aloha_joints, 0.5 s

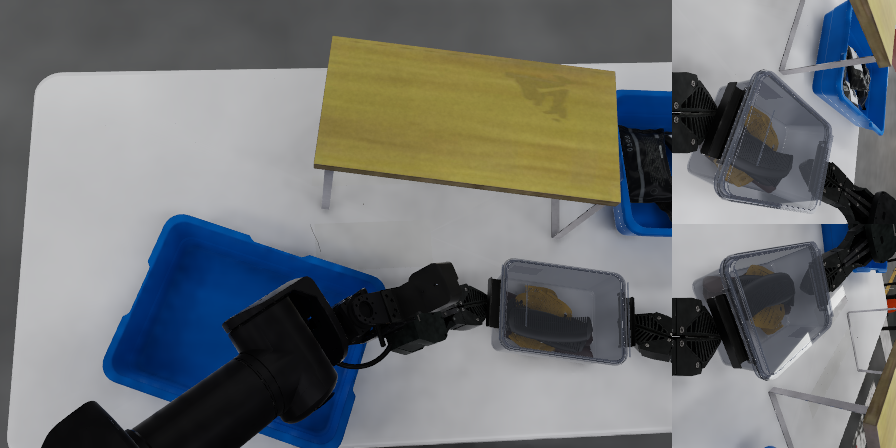R joints -9 -65 46 -89 -42 -8 30, 436 -240 40, 43 70 -57, 85 -53 0, 0. L joints -52 39 -85 -81 45 7 -22, 466 -28 41, 25 -78 -58, -95 -30 0, 0. Camera 294 210 869, 33 -4 -94, 0 -100 4
[-0.902, 0.681, -1.480, -1.412, 0.788, 0.115, -0.380, 0.00, -0.162, -1.131, 0.802, -1.549, -0.732, -0.142, 0.529, 0.00]

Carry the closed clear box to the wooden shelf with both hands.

[-0.924, 0.733, -1.466, -1.499, 0.808, 0.161, -0.376, 0.00, -0.148, -1.202, 0.786, -1.616, -0.773, -0.129, 0.521, 0.00]
